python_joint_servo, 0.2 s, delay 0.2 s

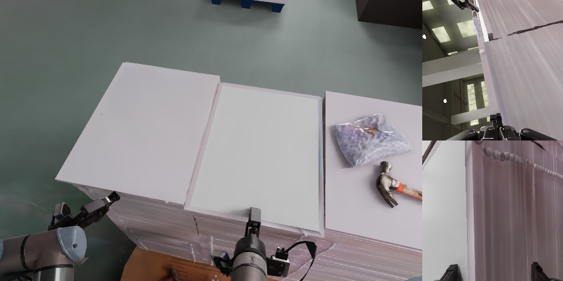R joints 112 -118 122 -142 -107 -74, 391 -54 -10, 77 1 -64, -64 0 -77, 88. L joints 115 -114 112 1 -210 103, 365 339 42, 83 -56 1, 14 18 -97, 0. Camera 132 10 768, 55 12 -83, 21 -98 0
right.servo_j([1.962, -2.062, 2.133, -2.478, -1.874, -1.298])
right.gripper.move(0.088)
left.servo_j([2.009, -1.989, 1.956, 0.013, -3.671, 1.791])
left.gripper.move(0.000)

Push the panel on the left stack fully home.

right.servo_j([1.964, -2.061, 2.134, -2.471, -1.872, -1.297])
right.gripper.move(0.087)
left.servo_j([1.981, -1.964, 1.941, 0.007, -3.699, 1.795])
